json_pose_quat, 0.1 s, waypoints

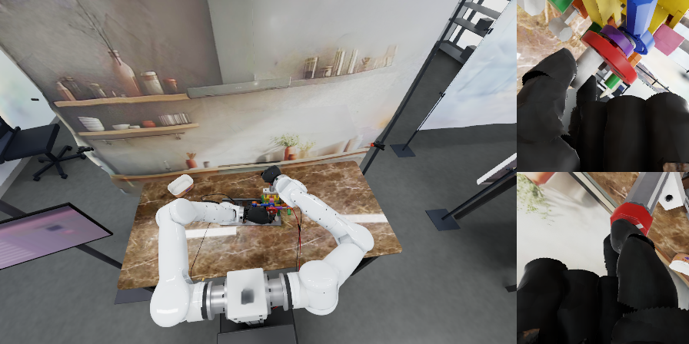R 512 -138 383, 19 29 -94, -96 -13 -24, 0, tips 23 -139 197, 22 -143 178, -24 -127 100, -12 -128 91, 9 -120 81. L 405 -117 195, 21 -50 -84, -10 -86 49, 15, tips -17 131 201, -10 148 189, -28 125 101, -16 123 93, 2 118 87. Camera -116 -40 1262, 62 -4 -79, -9 -100 -2
{"right": {"position": [0.512, -0.138, 0.383], "rotation": [0.178, -0.750, 0.637, 0.021], "gripper": 0.000, "thumb": [0.023, -0.139, 0.197], "index": [0.022, -0.143, 0.178], "middle": [-0.024, -0.127, 0.100], "ring": [-0.012, -0.128, 0.091], "little": [0.009, -0.120, 0.081]}, "left": {"position": [0.405, -0.117, 0.195], "rotation": [0.260, 0.958, -0.023, 0.115], "gripper": 0.015, "thumb": [-0.017, 0.131, 0.201], "index": [-0.010, 0.148, 0.189], "middle": [-0.028, 0.125, 0.101], "ring": [-0.016, 0.123, 0.093], "little": [0.002, 0.118, 0.087]}}

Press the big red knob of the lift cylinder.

{"right": {"position": [0.510, -0.138, 0.376], "rotation": [0.169, -0.750, 0.639, 0.028], "index": [0.022, -0.144, 0.178]}, "left": {"position": [0.405, -0.118, 0.188], "rotation": [0.262, 0.958, -0.018, 0.117], "gripper": 0.000}}
